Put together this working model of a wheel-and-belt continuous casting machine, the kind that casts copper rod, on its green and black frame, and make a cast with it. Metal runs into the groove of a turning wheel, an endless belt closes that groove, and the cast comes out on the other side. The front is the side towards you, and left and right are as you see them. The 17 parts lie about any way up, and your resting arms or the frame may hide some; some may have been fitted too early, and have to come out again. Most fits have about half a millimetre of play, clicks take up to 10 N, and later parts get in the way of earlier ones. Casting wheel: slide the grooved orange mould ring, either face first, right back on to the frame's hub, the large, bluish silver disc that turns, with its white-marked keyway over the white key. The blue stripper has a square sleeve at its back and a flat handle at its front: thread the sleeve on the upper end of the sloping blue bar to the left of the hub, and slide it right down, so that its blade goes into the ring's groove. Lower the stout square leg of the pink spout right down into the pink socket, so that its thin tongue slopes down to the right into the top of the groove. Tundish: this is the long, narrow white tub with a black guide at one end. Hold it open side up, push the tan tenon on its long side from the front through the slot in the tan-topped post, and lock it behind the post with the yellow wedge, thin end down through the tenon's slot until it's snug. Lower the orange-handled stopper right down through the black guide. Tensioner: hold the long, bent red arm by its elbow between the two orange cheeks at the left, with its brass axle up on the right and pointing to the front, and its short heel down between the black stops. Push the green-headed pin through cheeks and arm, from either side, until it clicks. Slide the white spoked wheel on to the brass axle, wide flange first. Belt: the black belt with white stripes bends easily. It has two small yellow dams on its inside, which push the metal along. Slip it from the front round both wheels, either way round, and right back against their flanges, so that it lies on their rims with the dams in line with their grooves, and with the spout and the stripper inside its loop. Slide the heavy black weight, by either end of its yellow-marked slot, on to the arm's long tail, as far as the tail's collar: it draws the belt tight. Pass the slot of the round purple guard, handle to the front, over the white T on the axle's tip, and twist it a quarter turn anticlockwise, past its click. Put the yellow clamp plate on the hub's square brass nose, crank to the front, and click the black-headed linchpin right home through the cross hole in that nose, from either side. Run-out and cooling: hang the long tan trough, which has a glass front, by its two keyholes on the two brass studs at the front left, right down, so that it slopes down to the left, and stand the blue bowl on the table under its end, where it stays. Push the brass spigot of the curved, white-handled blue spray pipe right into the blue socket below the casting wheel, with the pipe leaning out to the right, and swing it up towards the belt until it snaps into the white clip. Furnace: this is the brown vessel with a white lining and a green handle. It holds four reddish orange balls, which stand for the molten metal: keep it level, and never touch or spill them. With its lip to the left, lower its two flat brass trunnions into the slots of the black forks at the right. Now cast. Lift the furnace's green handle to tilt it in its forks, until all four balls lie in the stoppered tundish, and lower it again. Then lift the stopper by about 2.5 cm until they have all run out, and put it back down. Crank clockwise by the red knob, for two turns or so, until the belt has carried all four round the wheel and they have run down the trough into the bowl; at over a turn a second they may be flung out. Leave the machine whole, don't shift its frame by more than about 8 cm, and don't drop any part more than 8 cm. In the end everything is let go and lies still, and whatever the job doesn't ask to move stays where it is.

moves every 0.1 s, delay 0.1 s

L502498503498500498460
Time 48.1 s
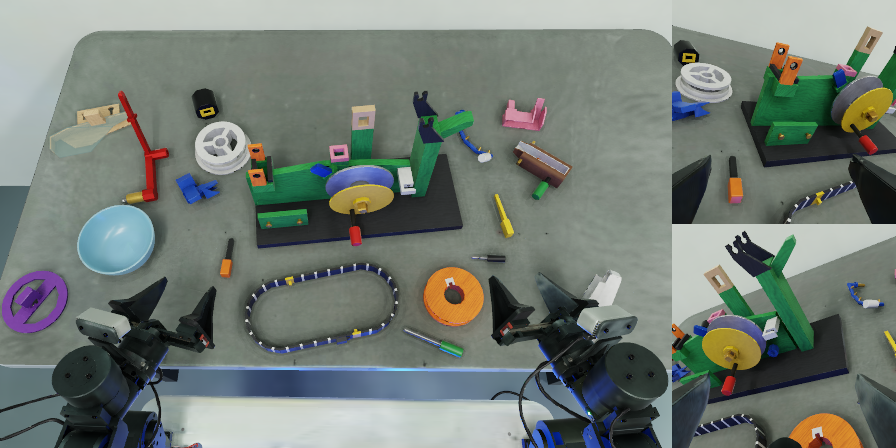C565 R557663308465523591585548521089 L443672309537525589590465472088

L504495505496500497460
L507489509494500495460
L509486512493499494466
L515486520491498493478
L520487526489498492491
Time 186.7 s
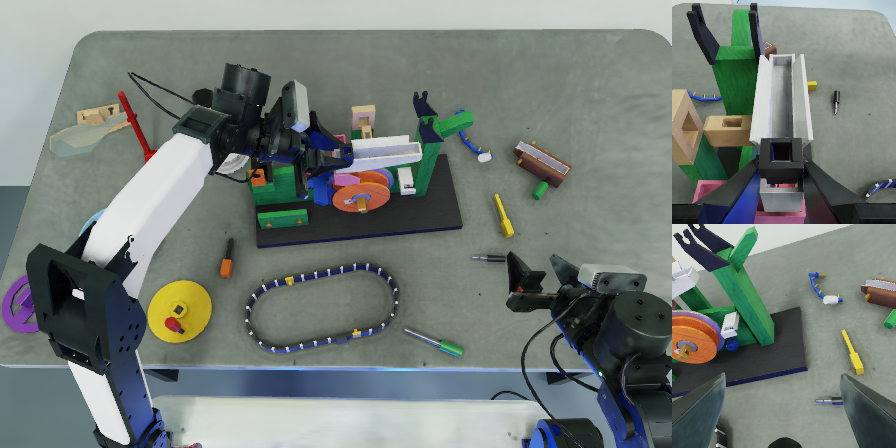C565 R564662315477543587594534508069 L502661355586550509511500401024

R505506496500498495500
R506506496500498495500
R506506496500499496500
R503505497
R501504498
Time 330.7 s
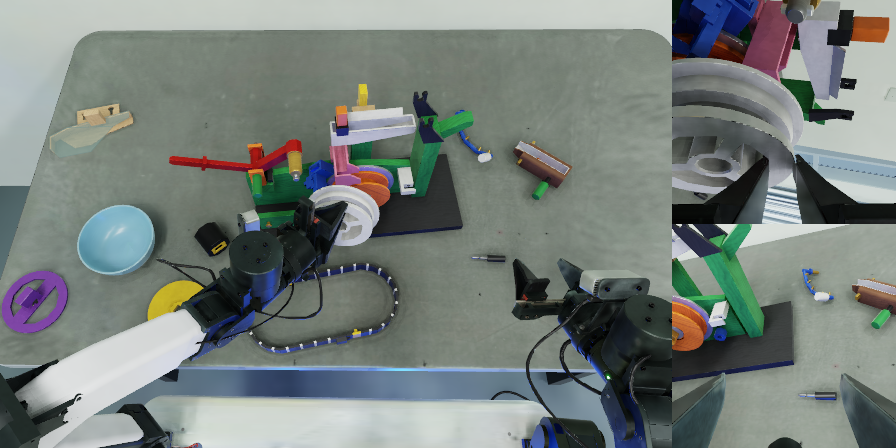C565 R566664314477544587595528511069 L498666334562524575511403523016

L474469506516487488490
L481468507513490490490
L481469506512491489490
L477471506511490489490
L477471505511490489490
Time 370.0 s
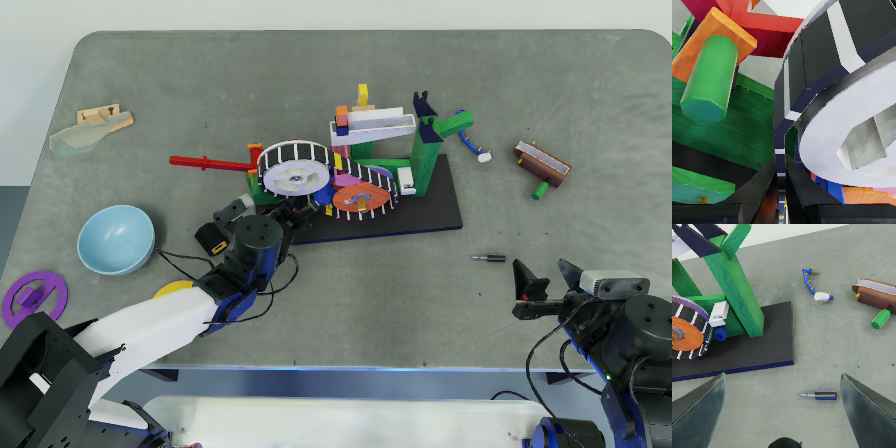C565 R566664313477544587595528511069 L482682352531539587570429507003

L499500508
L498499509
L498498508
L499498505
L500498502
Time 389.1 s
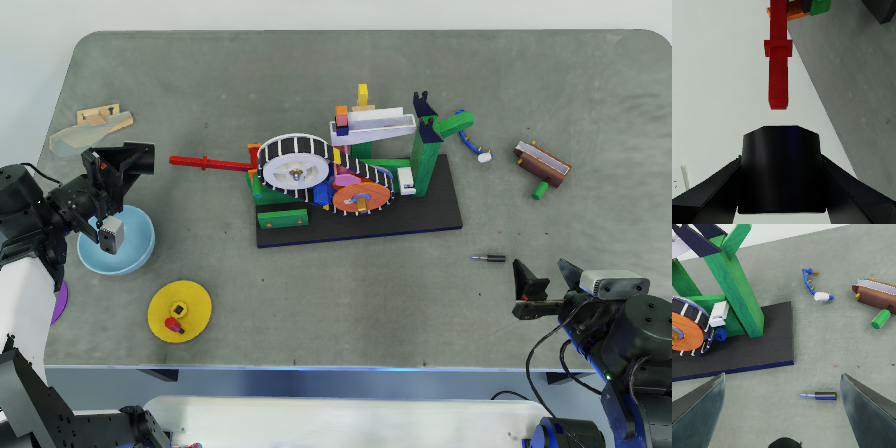C565 R566664313477544587595528511069 L423659357558523578465594499046

L509481503509504503490
L505482502507503502490
L504483502507502502490
L503482502507502502490
L503482502507502502490
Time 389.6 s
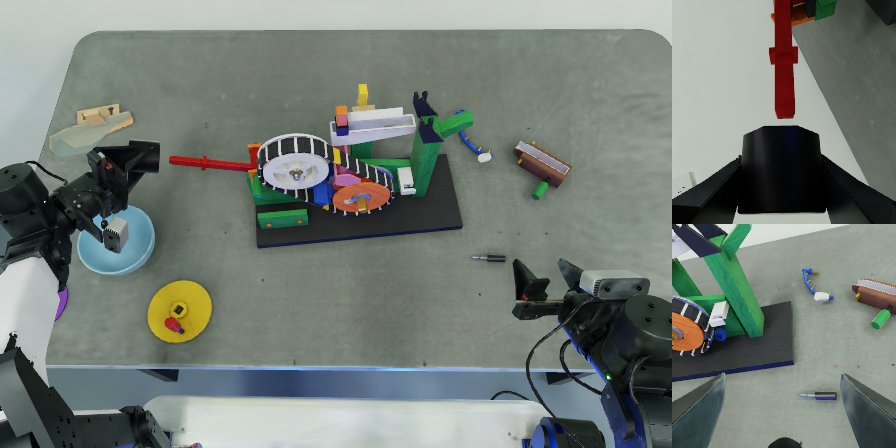C565 R566664313477544587595528511069 L425659357559522577465594501046

L502482502507502502490
L503482502507502502490
L503482502507502502490
L504484502506502501490
L506485502505503501490
L507486503504503501490
L507488503503503501490
L507486504504503501490
L507484504506503501490
L505482504507503501490
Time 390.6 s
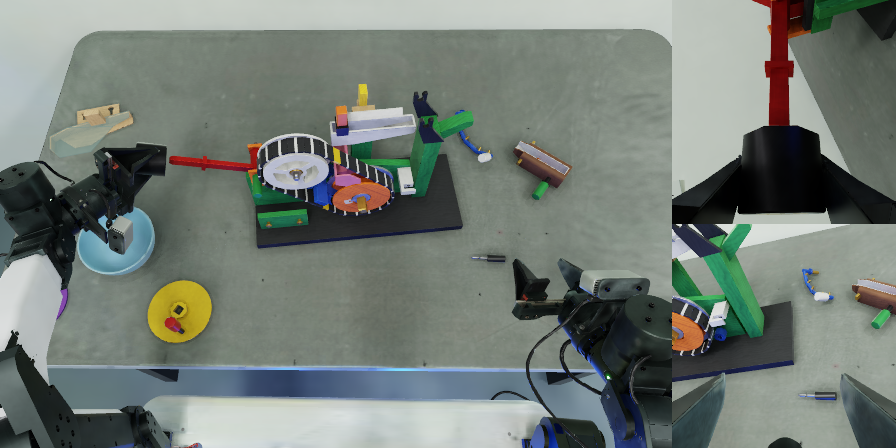C565 R566664313477544587595528511069 L427661357561524575466594497046

L503481503507502502490
L503481503507502502490
L503481503507502502490
L503480503508502502490
L502480503508502502490
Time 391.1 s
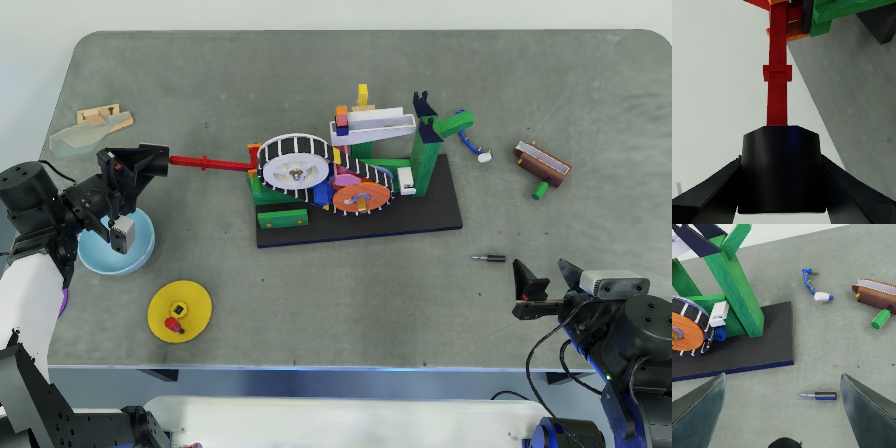C565 R566664313477544587595528511069 L428662357561525575466594497046

L502480503508502502490
L502480503508502502490
L503478504508502502490
L503476504509502502490
L503480503507501502490
L503484502506501501490
L502486502505501501490
L502486502505501501490
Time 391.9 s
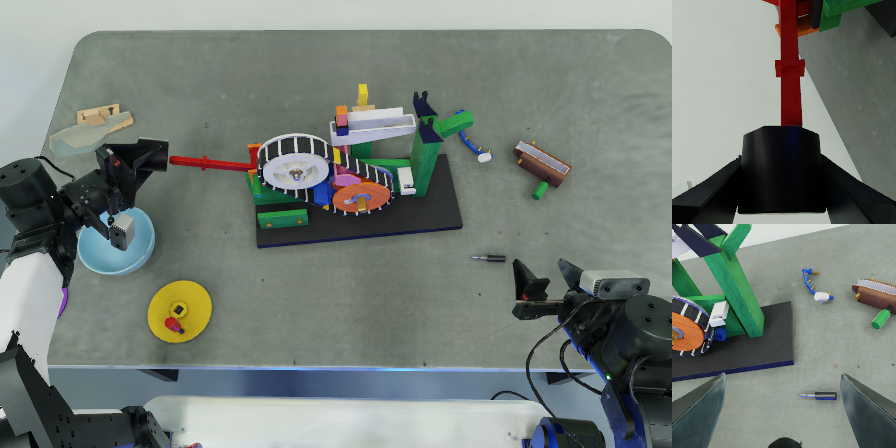C565 R566664313477544587595528511069 L428659358561522576465594500046

L502487501504501501490
L502487501505501501490
L502488502505501501490
L501487502505501501490
L501488501504501501490
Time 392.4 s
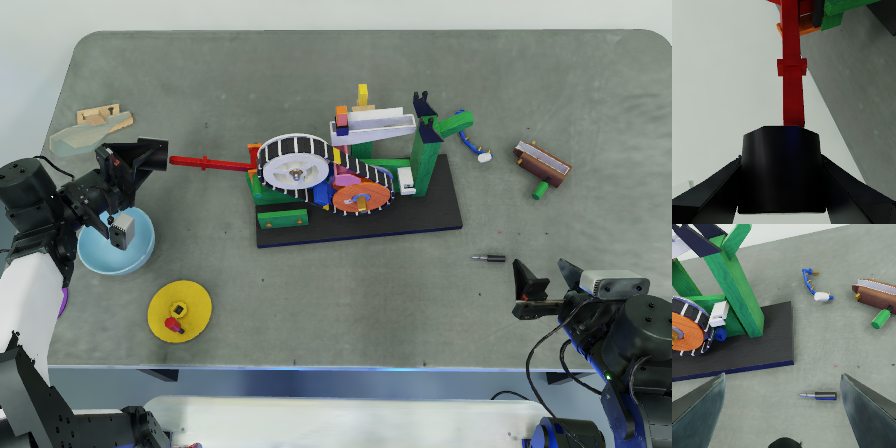C565 R566664313477544587595528511069 L428659358561522576465594501046

L502488501504501501490
L502488501504501501490
L501490501504501501490
L501493500503501501490
L501495500502501500490
L501497499501501500490
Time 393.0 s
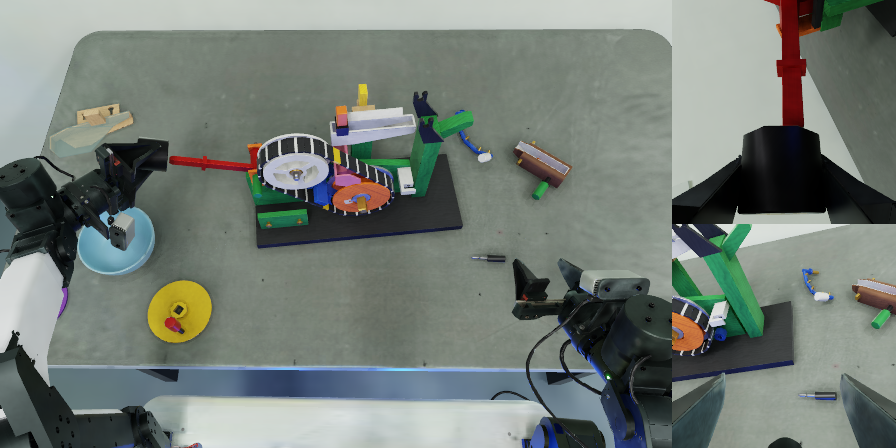C565 R566664313477544587595528511069 L428659358561523576466594500046

L502496500
L502494500
L501492501503501501490
L501492501503501501490
L501491501503501501490
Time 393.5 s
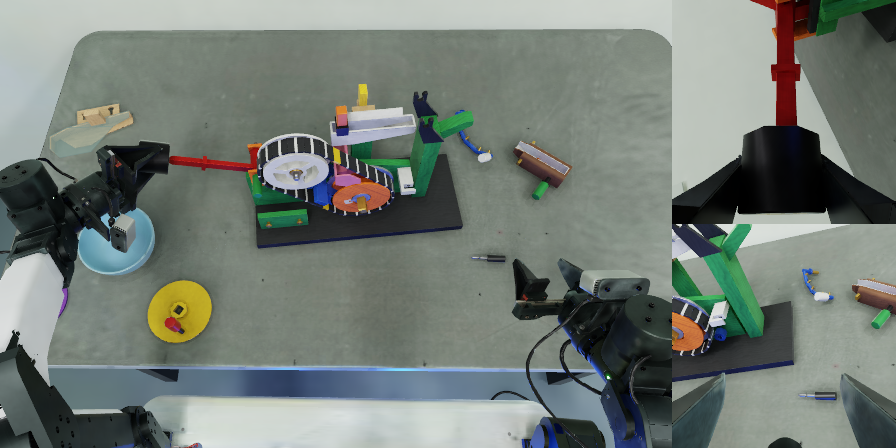C565 R566664313477544587595528511069 L428661358562524575466594498046

L501491501504501501490
L501491501504501501490
L501490502504501501490
L501490502504501501490
L503491502504501501490
L504493503504500501490
L506493503504500501490
L508493503504501501490
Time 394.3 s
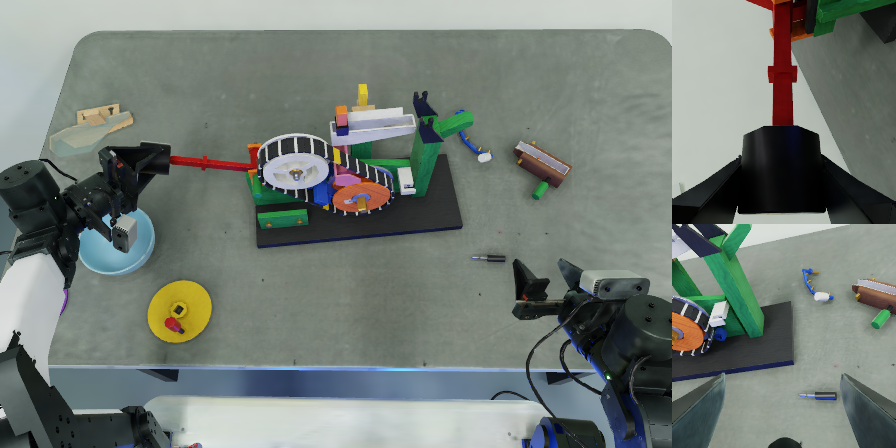C565 R566664313477544587595528511069 L429662358561525575466594497046

L507491503505501501490
L507491503505501501490
L508492503505500501490
L507491502504500501490
L507491503504500501490
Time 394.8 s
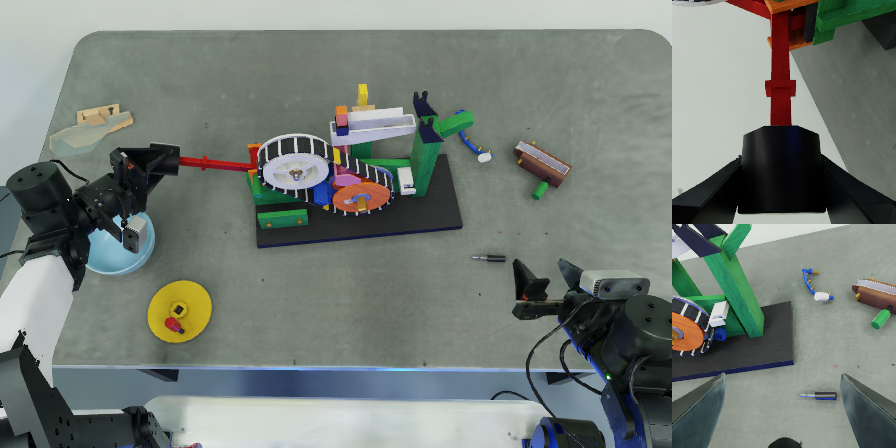C565 R566664313477544587595528511069 L432663358561525575465594497046

L507490503505500501490
L507491503505501500490
L506490503505500500490
L507490503505500501490
L507490503505501501490
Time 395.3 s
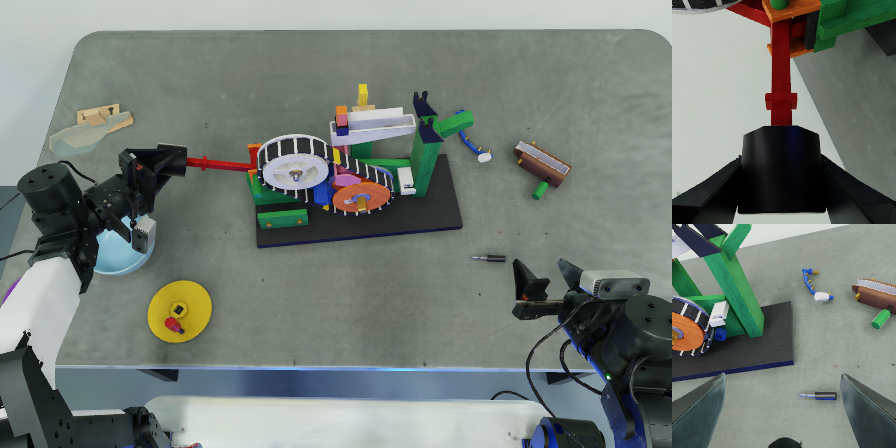C565 R566664313477544587595528511069 L435664358561525576465594497046

L506489503505501501490
L507490504505500500490
L507490504505500500490
L507489504505500500490
L507489504506500501490
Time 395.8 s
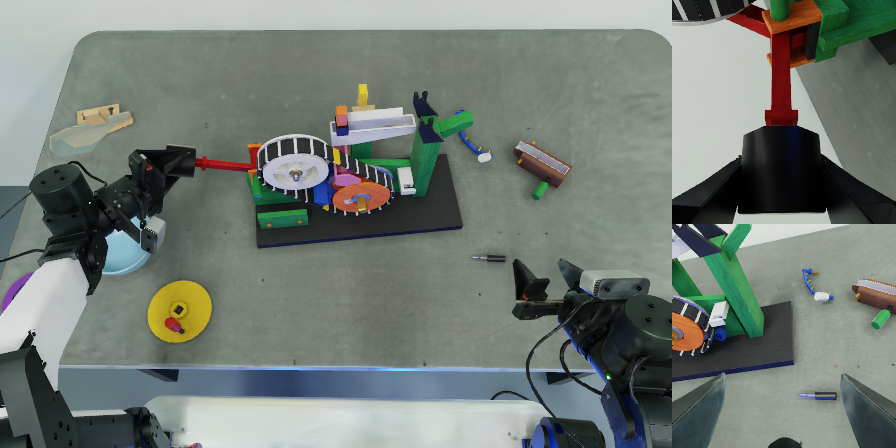C565 R566664313477544587595528511069 L437665359561525575466594497046

L507489504506500501490
L507489504506500501490
L507489504506500500490
L507489504506501500490
L504488504506501500490
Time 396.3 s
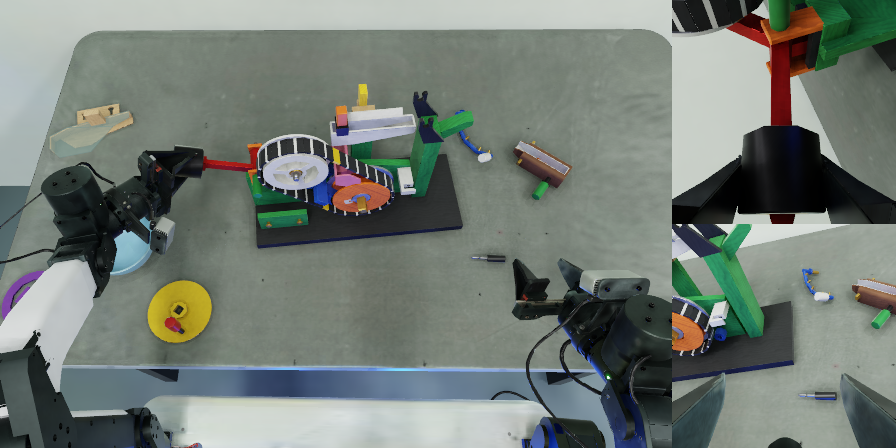C565 R566664313477544587595528511069 L440666359560524576465594498046

L504487503505501501490
L500500500500500500490
hold
L501498500
L501497501
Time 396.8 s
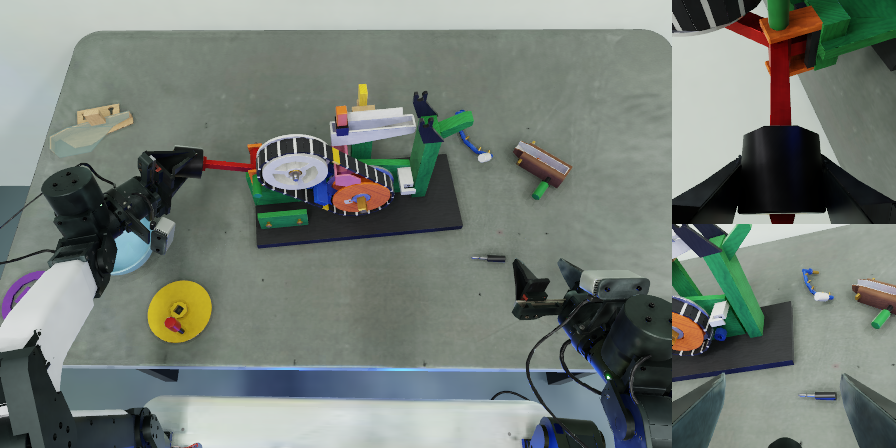C565 R566664313477544587595528511069 L439666359560524576466594497046

L501497501
L501499500501501498490
L502501500501501496490
L503502499501502495490
L503503499501502495490
L503503499501502494490
L503503499501502494490
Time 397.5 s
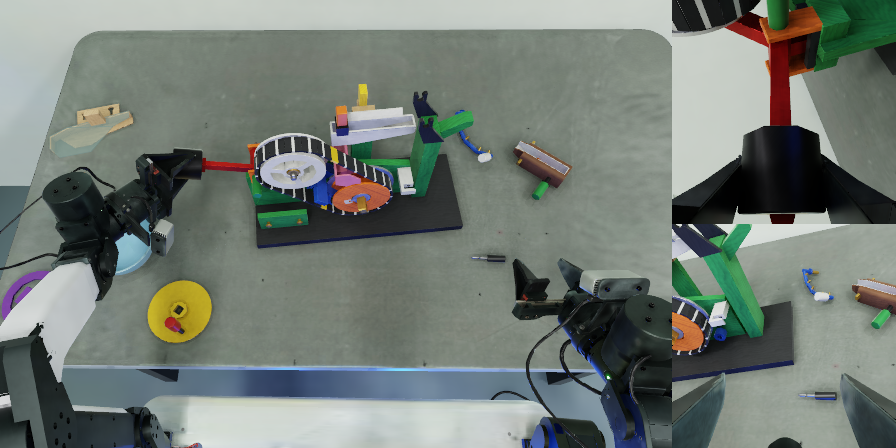C565 R566664313477544587595528511069 L439668359562520576472596498046

L503503498501502494490
L504502498501502494490
L504502499501502494490
L504503499501503494490
L504503499501503494490
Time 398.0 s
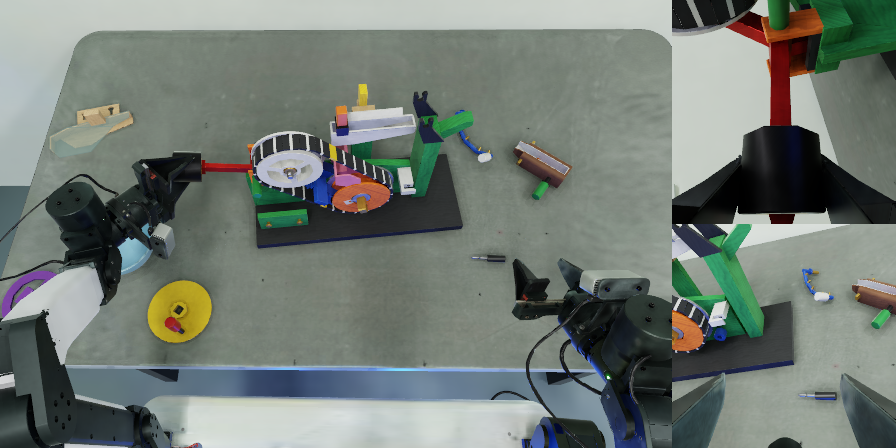C565 R566664313477544587595528511069 L438669359563514576480598499046

L503503498501502494490
L504503498501502494490
L504503499501502494490
L504503499501502494490
L504504498500502494490
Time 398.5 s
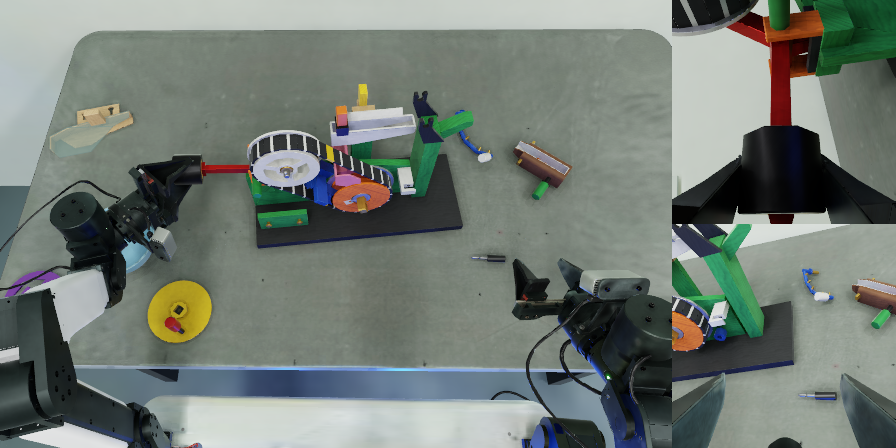C565 R566664313477544587595528511069 L438671359564507576488599502046

L504503499499502495490
L504502499498501496490
L504502499497501497490
L504502499497501497490
L504502499497501497490
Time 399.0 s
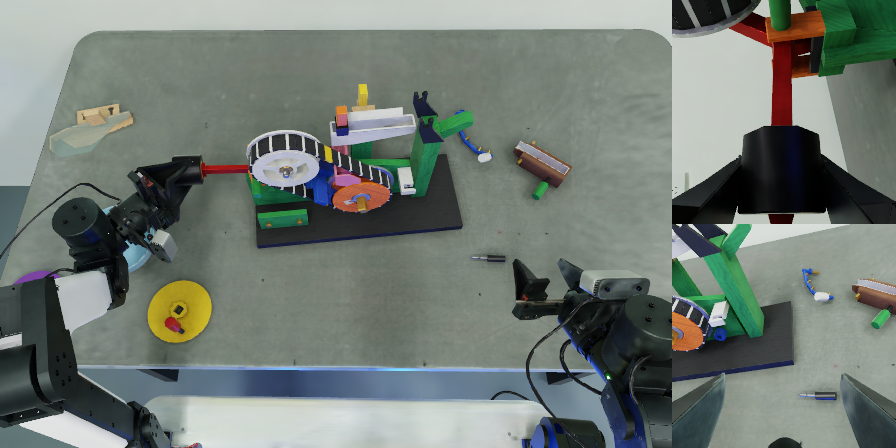C565 R566664313477544587595528511069 L438671359565504576489599504046

L504502499497501497490
L504502499497501497490
L504502499497501497490
L503501500498501498535
L502499500500501499535
L501499500501500501529
L495501503501498502509
L494502503500497502500
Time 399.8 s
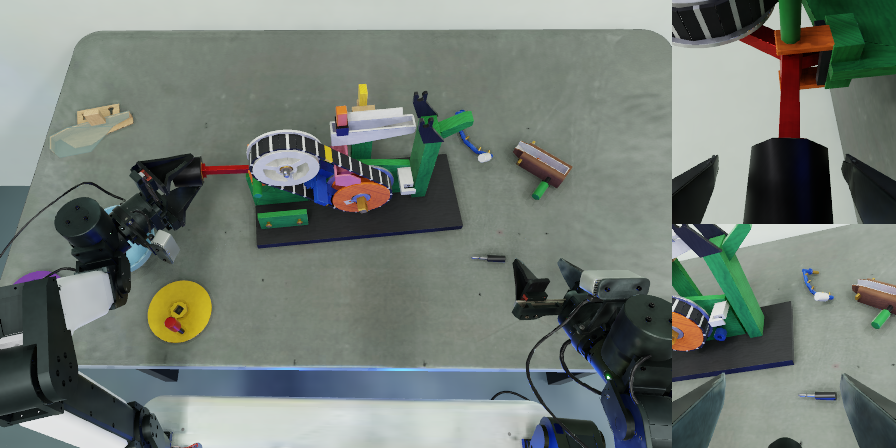C565 R566664313477544587595528511069 L440670358567503574492600503079

L495502503500497502500
L494503503500497502500
L494503503501497502500
L494503503501497502500
L494503503500497502500
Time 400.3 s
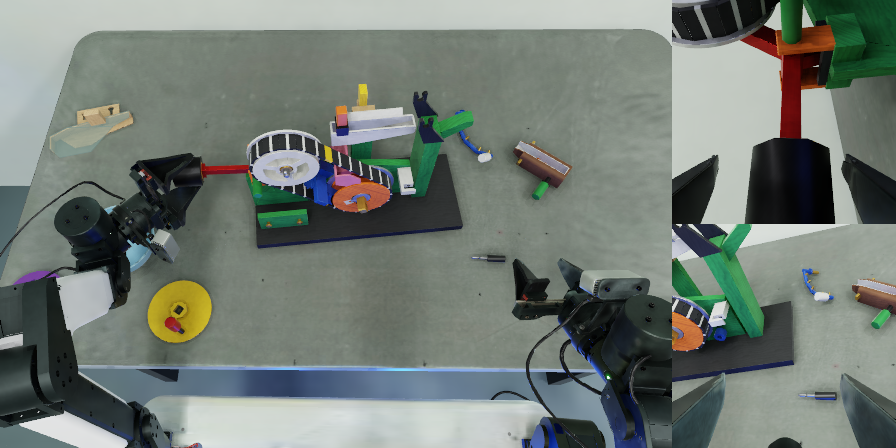C565 R566664313477544587595528511069 L440670358567503574492600503079

L494503503500497502500
L494503503500497502500
L494502503501497502500
L494502502501497502500
L491502495501497502500
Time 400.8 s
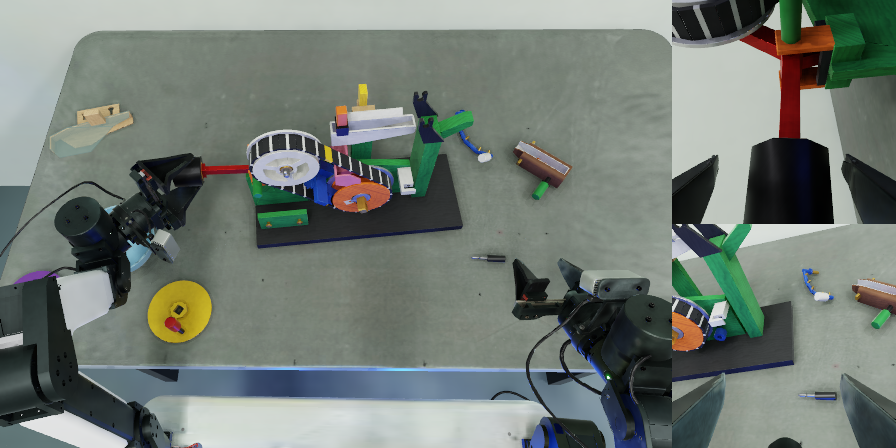C565 R566664313477544587595528511069 L440670358567503574492600503079

L487503487500497502500
L482503476499496502460
L478504471498495501460
L475508477492491500468
L473510486486487499488
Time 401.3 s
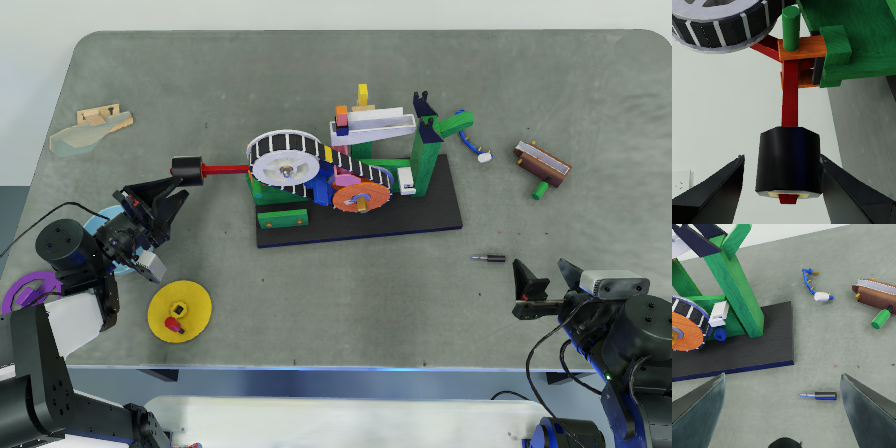C565 R566664313477544587595528511069 L434670348564505576493600500038

L471513490483485499500
L469517490481483498500
L469517489481483498500
L469516489481483499500
L468515489481483499500
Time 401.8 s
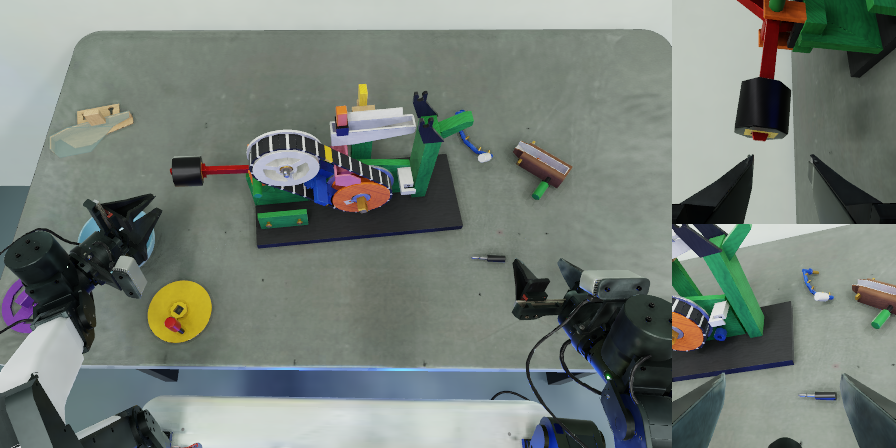C565 R566664313477544587595528511069 L422673343548523585502596473035

L469515488481484499500
L470515487481484499500
L470514486481484499500
L470513485481484499500
L470513485481485500500
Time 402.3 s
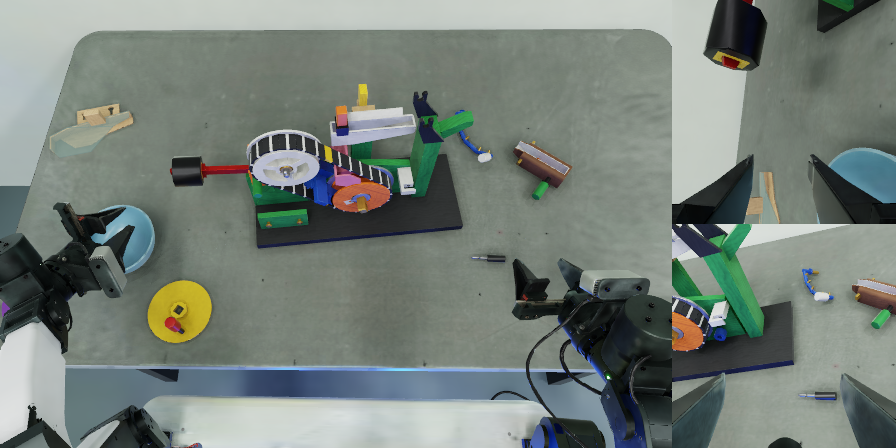C565 R566664313477544587595528511069 L410677338530545584516585449035

L471513484481485499500
L471513484481485499500
L472513483481485499500
L472513482481486499500
L472512482480486499500
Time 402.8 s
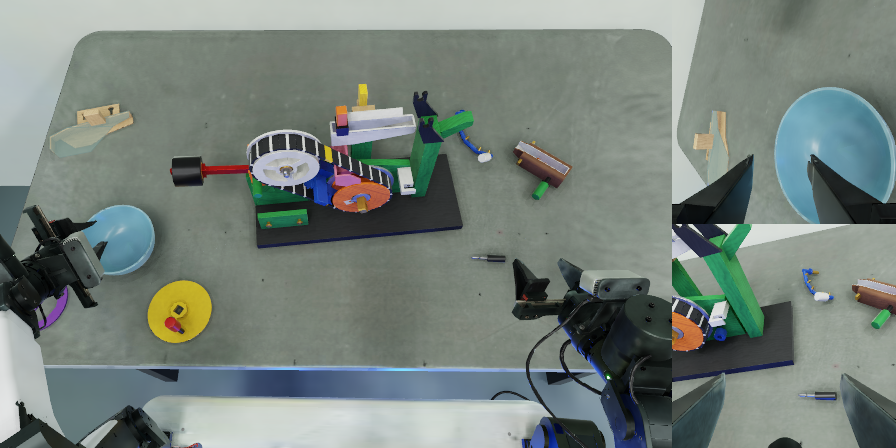C565 R566664313477544587595528511069 L398681332514566574533568434035

L472511482480486498500
L472511481480486498500
L473511480480486498500
L474510480481486498500
L474510480481486498500
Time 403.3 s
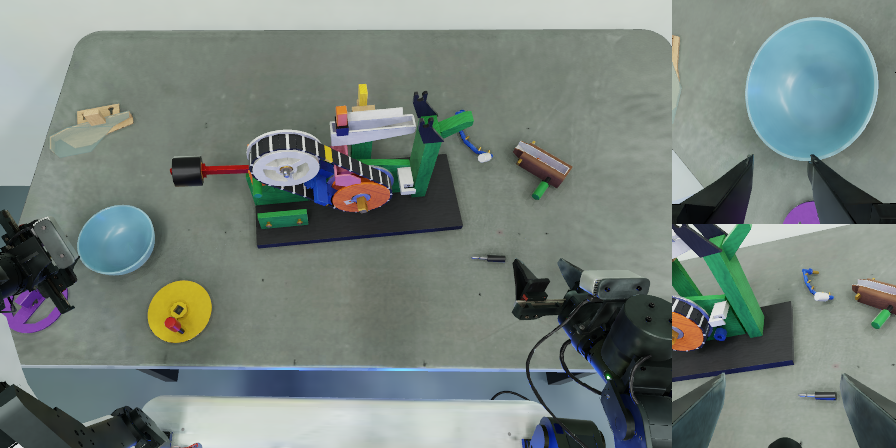C565 R566664313477544587595528511069 L386684327504583555552546428035

L474510480480486498500
L474509479480486498500
L474508478480487498500
L474508478480487497500
L475508478480487497500
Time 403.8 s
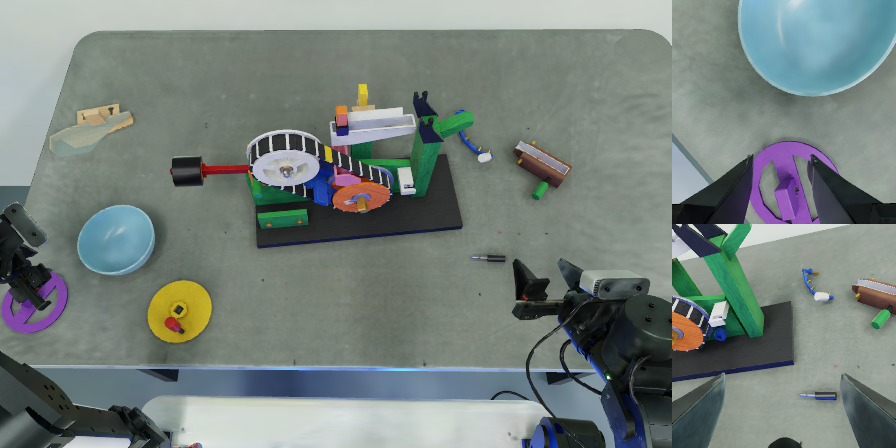C565 R566664313477544587595528511069 L374687321498595531570524432035

L476508478480487497500
L477507478480488497500
L480506479482489497500
L487504483487493498500
L491506485489496498500
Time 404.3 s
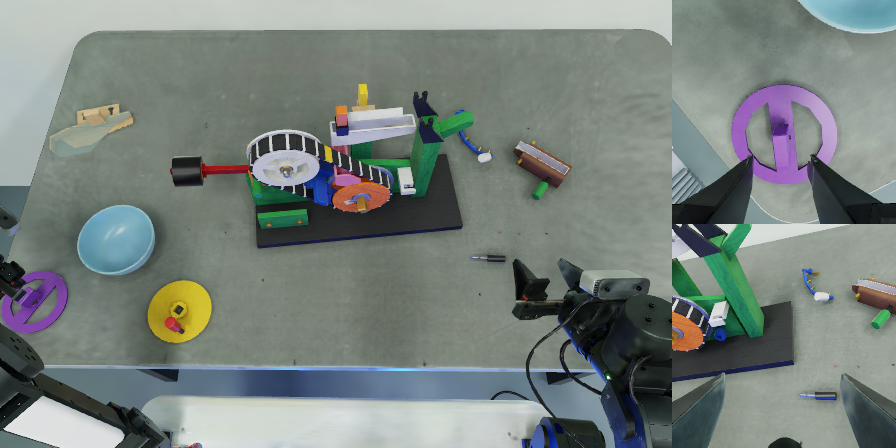C565 R566664313477544587595528511069 L364690316498600507583506445035

L492508487491498498500
L492509487491498498500
L494505489494499499500
L497505491495501499500
L499506492496502500500
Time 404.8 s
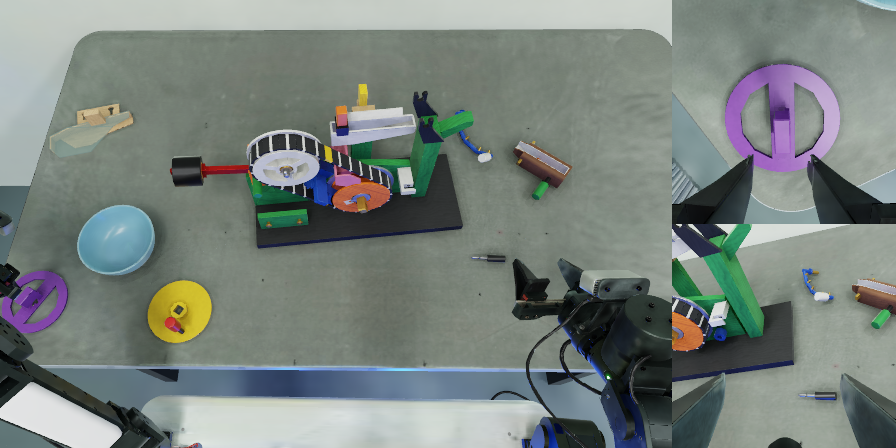C565 R566664313477544587595528511069 L362693314499600501586501449035

L499509493497503500500
L499509493497503500500
L499507493497503500500
L499505493497503500500
L499503493497503499500
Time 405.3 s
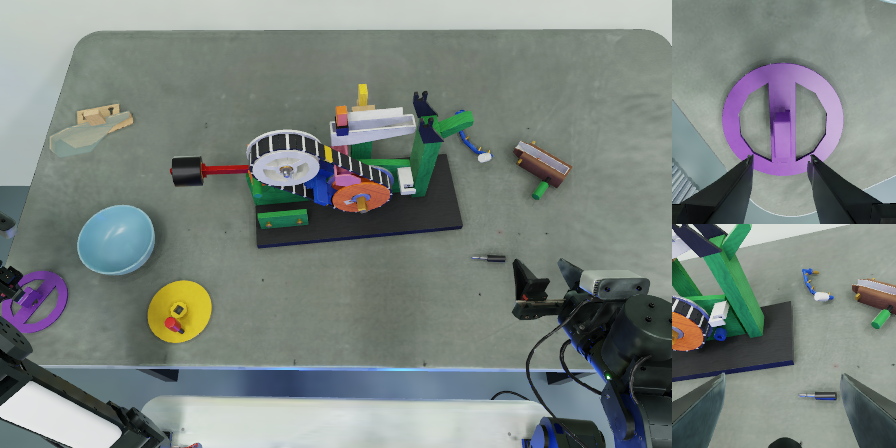C565 R566664313477544587595528511069 L362696314499600500586501450035

L499502493497503499500
L500501493497503499500
L500501493497503500500
L500501493497503500500
L500501493497503500500
L500500493497503499500
L499500493497503499500
L500505493497502499500
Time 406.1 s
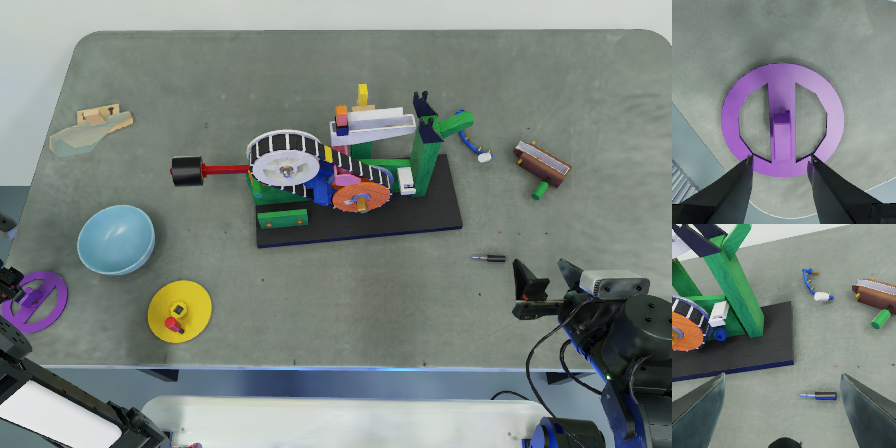C565 R566664313477544587595528511069 L361696314499600500586501450035

L500511493497502499500
L500514493497502500500
L500514493497502500500
L499511494497502500500
L499510494497503500500
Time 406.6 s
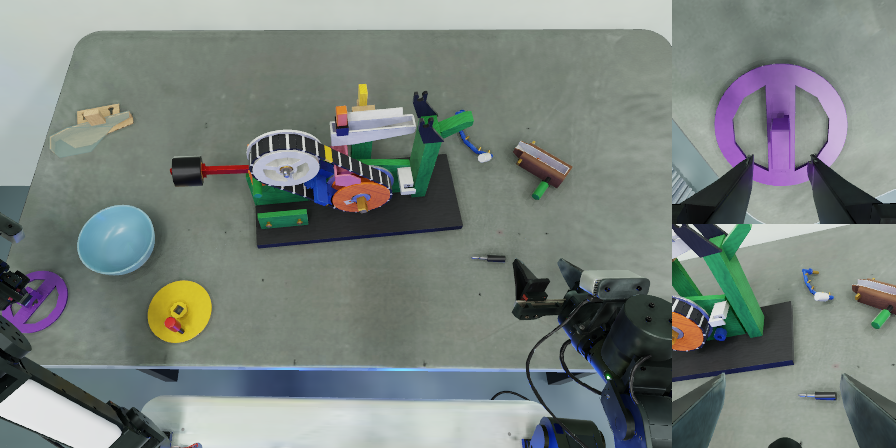C565 R566664313477544587595528511069 L362701314499600500587501451035

L499507493497503500500
L499507493497503499500
L499508493497502499500
L500509493497502499500
L500506493497503499500
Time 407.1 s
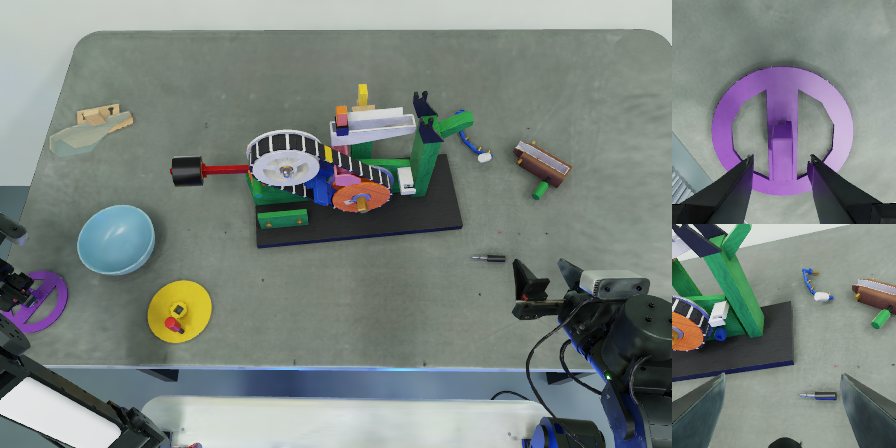C565 R566664313477544587595528511069 L361704314499600500587500451035

L500503493497503500500
L500502493497503500500
L500501493497503499500
L500500493497503500500
L500501493497503499500
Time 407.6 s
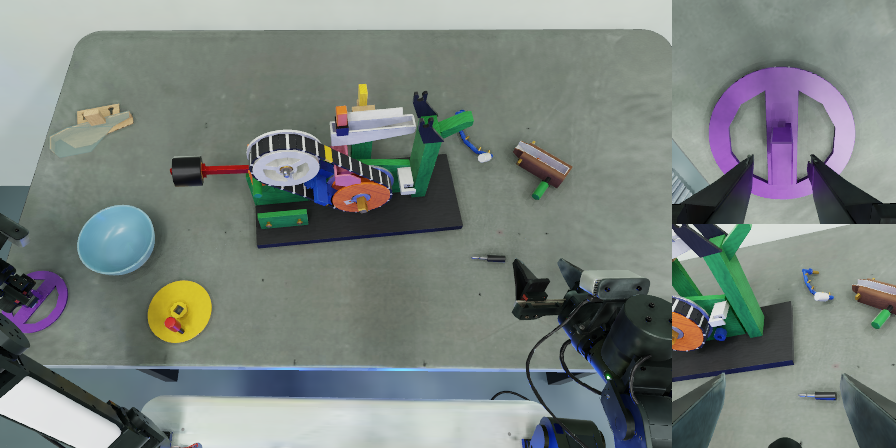C565 R566664313477544587595528511069 L361704314499600499587500451035

L500501493497503499500
L500500493497503500500
L500500493497503500500
L500504493497503499500
L500507492497503499500
L500510492497503499500
L500508493497503499500
L500507494497503500500
L500508494497503500500
L500509493497503500500
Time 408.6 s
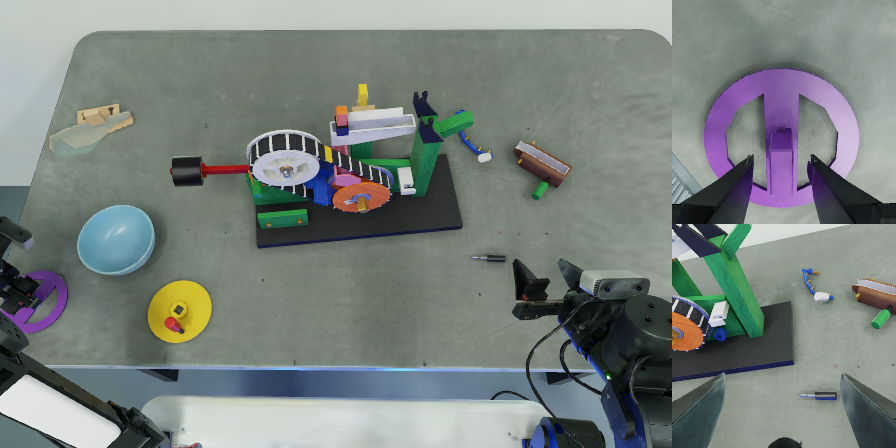C565 R566664313477544587595528511069 L362707314499600499587500451035

L500506493497503499465
L500503493497503499465
L500502493497503499479
L500501493497503500487
L500501493497503500487
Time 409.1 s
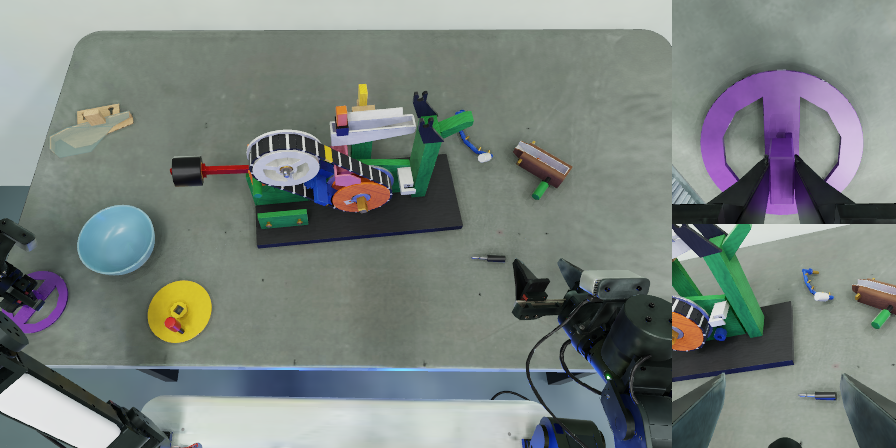C565 R566664313477544587595528511069 L362708314499600499587500451014

L500501493497503500487
L500501493497503499490
L500501493497502499490
L501501494497502499490
L501501494497502500490
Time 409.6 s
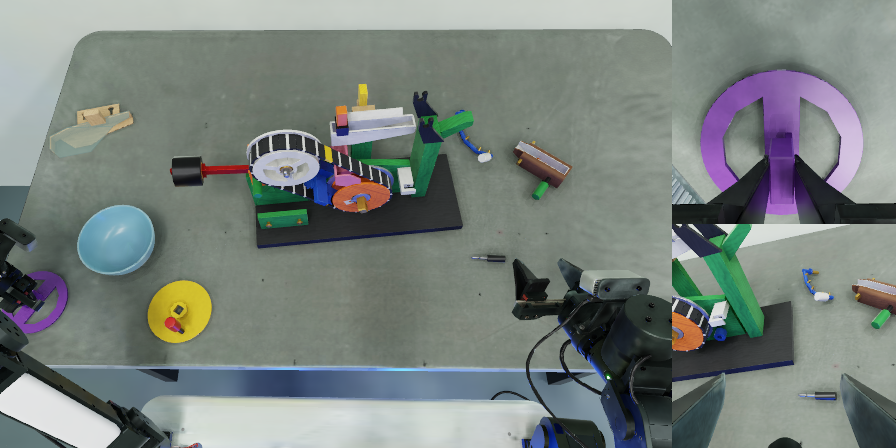C565 R566664313477544587595528511069 L362708314499600499587500450014

L501501494497502500490
L500501493497502500490
L500501493497502500490
L500501493497502500490
L500493493497502500490
L500484493497502500490
L503473490496504504490
L505467488494505509490
L508464484492507514490
L509465480491507517490
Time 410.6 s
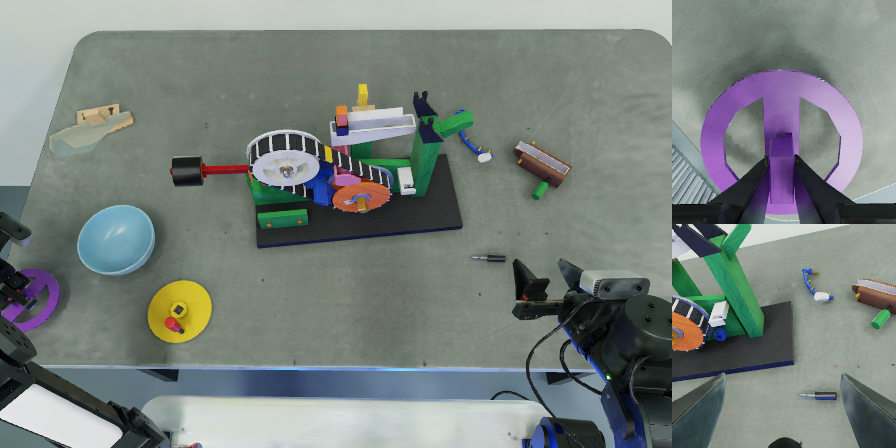C565 R566664313477544587595528511069 L363697311489599495584507447014

L513467483490507520490
L517470490490506521490
L523477503493505517490
L524483510495503514490
L526487515496503513490
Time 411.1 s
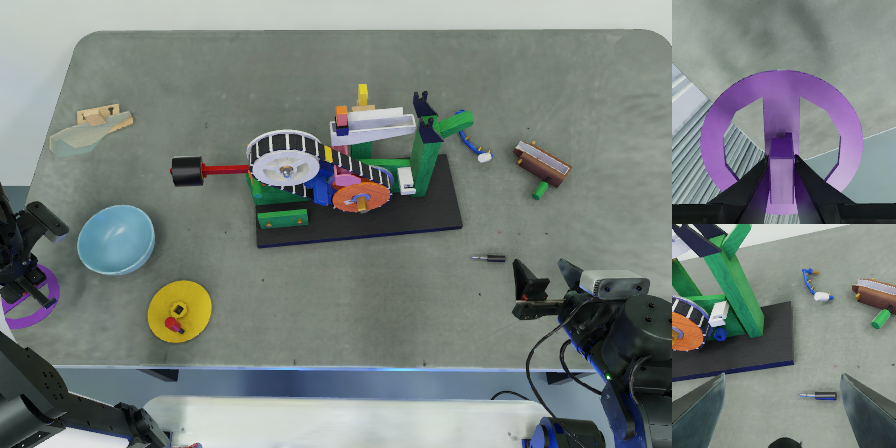C565 R566664313477544587595528511069 L373685312462592490574524438014

L516491508497501509490
L515489508499502510490
L519486511500503512490
L527484516501504513490
L516487508500502510490
